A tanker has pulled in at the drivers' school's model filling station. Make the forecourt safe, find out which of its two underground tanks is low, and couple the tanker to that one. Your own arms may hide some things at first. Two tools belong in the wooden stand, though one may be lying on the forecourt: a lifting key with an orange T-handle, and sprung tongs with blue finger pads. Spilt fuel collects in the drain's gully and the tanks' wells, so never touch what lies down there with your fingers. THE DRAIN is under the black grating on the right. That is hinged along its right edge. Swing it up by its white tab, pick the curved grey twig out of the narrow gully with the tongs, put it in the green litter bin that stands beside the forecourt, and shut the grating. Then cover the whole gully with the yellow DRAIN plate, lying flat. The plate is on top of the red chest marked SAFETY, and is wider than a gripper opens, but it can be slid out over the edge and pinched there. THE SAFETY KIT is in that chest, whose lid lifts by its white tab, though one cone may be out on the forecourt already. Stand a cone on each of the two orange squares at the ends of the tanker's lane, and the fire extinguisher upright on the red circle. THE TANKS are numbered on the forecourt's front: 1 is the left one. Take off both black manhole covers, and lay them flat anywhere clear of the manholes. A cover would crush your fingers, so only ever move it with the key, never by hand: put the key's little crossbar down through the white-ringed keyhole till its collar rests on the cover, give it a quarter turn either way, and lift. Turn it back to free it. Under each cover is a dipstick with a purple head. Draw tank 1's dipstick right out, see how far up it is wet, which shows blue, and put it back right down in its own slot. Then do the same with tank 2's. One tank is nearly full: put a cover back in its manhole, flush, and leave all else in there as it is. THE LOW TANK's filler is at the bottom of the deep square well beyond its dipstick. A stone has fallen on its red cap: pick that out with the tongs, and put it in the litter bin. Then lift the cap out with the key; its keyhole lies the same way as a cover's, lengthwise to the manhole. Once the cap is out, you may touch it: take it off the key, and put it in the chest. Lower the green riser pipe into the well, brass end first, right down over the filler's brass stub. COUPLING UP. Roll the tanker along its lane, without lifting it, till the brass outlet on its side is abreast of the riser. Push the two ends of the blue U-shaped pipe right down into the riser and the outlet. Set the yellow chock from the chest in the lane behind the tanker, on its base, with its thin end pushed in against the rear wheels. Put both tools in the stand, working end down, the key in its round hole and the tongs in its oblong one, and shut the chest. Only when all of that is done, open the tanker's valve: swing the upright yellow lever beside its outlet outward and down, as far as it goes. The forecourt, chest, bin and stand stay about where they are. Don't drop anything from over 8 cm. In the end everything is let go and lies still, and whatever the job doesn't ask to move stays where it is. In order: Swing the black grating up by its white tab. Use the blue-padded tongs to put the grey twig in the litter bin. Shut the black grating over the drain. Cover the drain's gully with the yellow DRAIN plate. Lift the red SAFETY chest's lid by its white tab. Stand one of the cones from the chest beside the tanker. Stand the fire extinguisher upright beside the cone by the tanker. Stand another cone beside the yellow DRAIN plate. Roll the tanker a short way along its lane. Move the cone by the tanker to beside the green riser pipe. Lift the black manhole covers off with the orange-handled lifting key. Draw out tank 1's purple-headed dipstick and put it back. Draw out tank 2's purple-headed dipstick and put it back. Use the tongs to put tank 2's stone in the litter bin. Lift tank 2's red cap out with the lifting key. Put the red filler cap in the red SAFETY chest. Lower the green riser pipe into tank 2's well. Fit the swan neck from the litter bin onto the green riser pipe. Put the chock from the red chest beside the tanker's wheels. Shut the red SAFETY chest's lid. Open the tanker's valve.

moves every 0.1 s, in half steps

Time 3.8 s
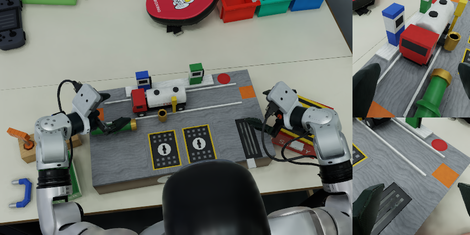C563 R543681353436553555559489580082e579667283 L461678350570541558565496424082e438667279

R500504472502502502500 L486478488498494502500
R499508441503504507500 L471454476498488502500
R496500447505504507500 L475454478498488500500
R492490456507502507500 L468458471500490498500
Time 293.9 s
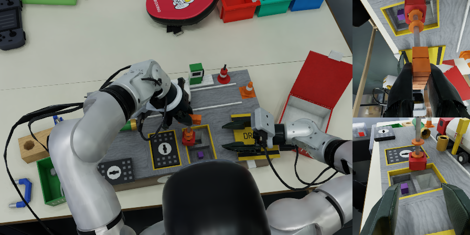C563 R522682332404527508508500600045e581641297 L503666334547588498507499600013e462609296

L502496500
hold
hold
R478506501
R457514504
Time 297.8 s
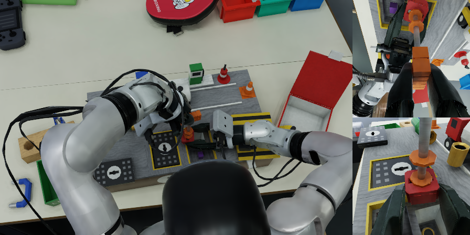C563 R501689335404527508508499600032e572648306 L503666334543588519463498593013e462604291

L502502500498452498490
L502502500496452497490
L502502498496454497490
L502502498498454498490
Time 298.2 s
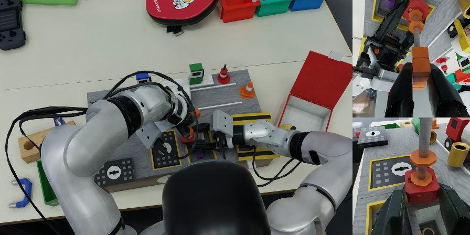C563 R501689335404527508508499600032e572648306 L502666334536588530439498579013e463602289

L500504498498454498490
L500504500498454498490
L500504500497454495490
L502504500497452495490e508498501
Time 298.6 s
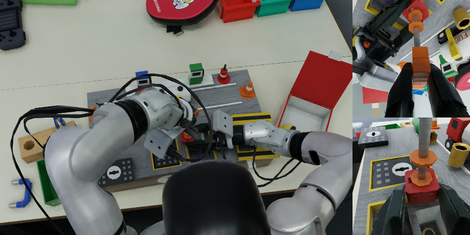C563 R501689334404527508508499600032e572648306 L502666334527588539420498560013e465600288

L500504502497452495490
L502502500499452496490
L502502500498454498490
L500502500499452496490
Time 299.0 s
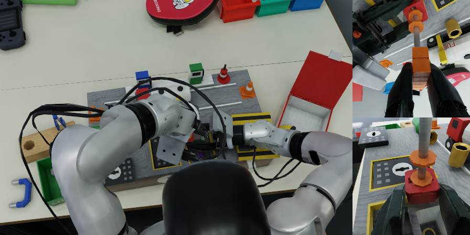C563 R501689334404527508508499600032e572648306 L502666334515588545407497536013e468600287

L500504502497452495490
L500504502499452496490
L500504502499452496490
L498502502499452494490e517504507
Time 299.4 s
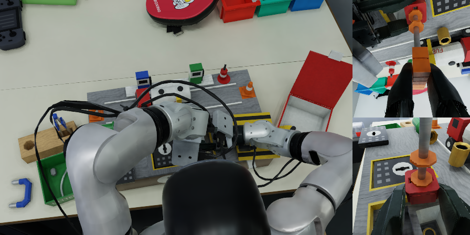C563 R501689334404527507508499600032e572648306 L502666334502588548400497509013e472599287

L498502502499466494490e507504507
L500502502499484496490
hold
hold
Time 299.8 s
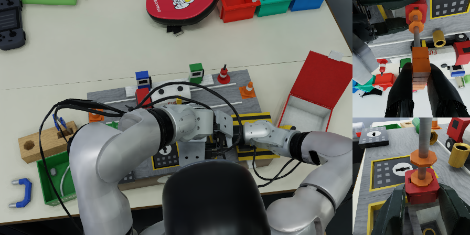C563 R501689334404527507507499600032e572648306 L502666334498588548400498499013e473599288

hold
hold
hold
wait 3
L502488500
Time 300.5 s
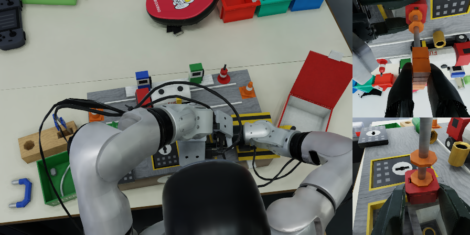C563 R501689334404527508508499600032e572648306 L502666334498588547400498499013e473599288

L500476500
L500464498
L502456498
R502504502 L502470498
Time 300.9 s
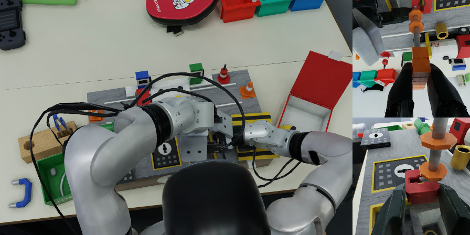C563 R500688334404526506506499600032e572648306 L503660335501588548400501499013e472598286

R503504505 L495490495
R503504505 L491498495
R503502505 L493500495
R501502504 L493500495
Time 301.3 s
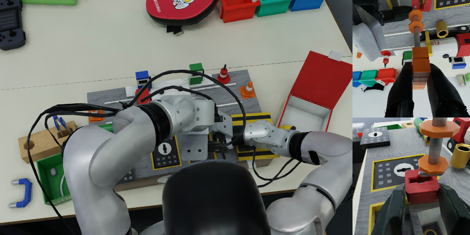C563 R501689334404527507507499600032e572648306 L503659335501588548400501499013e472598286

L493500495
L495500495
L496500497
hold
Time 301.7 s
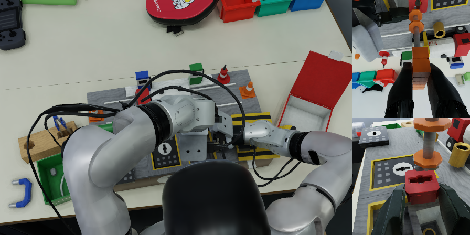C563 R501689334404527507507499600032e572648306 L503659335499588548400500499013e472598286

hold
hold
R512496498 L498494500
R525492498 L500488500
R535490497 L482470499500496500490
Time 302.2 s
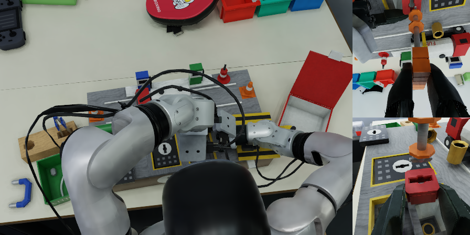C563 R503689334404528507507499600032e573647305 L502658334498588547400499499013e470598285

R533488495 L465454501
R550486505498510500490 L441460501500494498490
R567482514496522499490 L427476503
R576478517494528501490 L417488502499496504490
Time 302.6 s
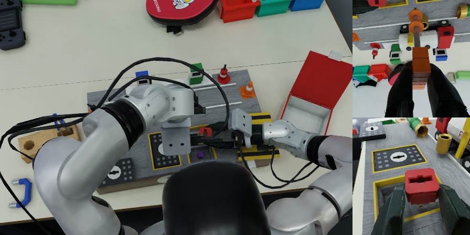C563 R513687336406530514514498599032e578644301 L492651334499588547400502495013e463597281

R549484509493520503490 L441498501499498506490
R551488514494520501490 L441502499499498506490
R562490521494524501490 L433504502
R580490530494530499490 L419504502501498504490e441524489
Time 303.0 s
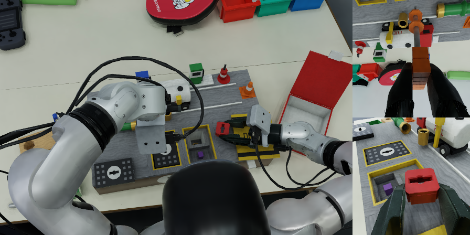C563 R524684338408531525526501597032e581640296 L481650334498588547400502492013e455598278

R555492522496522501490 L443506502501498506490e456522498
R555494524496524501490 L445508500501500506490
R561496525494528501490 L439504501501502506490
R576498531492534499490 L421506502499500504490
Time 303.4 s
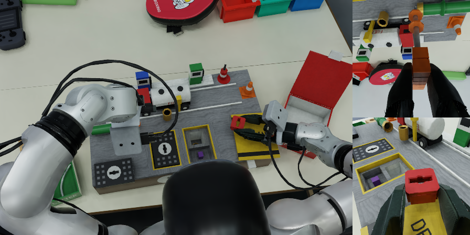C563 R532684341411531534537503593032e583638293 L471651334497588547400502490013e448602277

R553498522494524499490 L445508504
R552502520494524499490 L445510504499498506490
R557504523494526499490 L437510503e469528493
R571504527494532499490 L421512502501498504490e463534490
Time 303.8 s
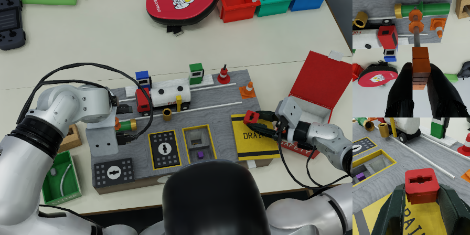C563 R540683345417533545549504587032e584637291 L460653334496589546401501488013e442606275

R573504529492536499490 L419510504503498505490
R573506527492538499490 L422506507503500507490
R563508524492536499490 L430508506
R565512524492538499490 L430510506501498504490
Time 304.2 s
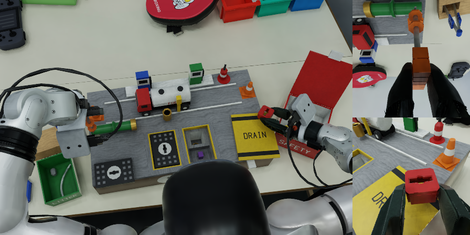C563 R550684349426536557563507577032e584636289 L445655334494589546401501485013e437611273

R569512524492542499490 L426512505
R558510521492534499490 L443508506501498504490
R558512519492536499490 L443506506501498506490
R562516519490542499490e506502485 L441510505501498504490
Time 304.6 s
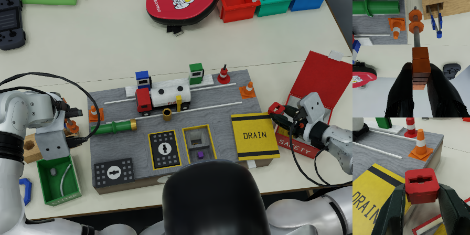C563 R557686352438539568576510564032e585635288 L435658334493589546402501482013e435614272

R568518520490548499490e507502483 L430514506501496504490
R562514521490548501490 L432514506501496504490
R549500527494546501490 L438512507501496504490
R552512518490548501490 L443512506501496504490
